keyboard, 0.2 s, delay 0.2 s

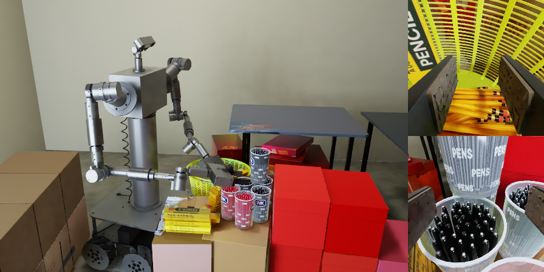R 178 745 1481, 93 26 26, 27 0 -96, 77. L 109 927 1794, 54 58 -61, -68 -13 -72, 34. Camera 1414, 0 34 94, 100 0 0

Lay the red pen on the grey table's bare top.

L> a14 f6 s9 i1 e4 j2
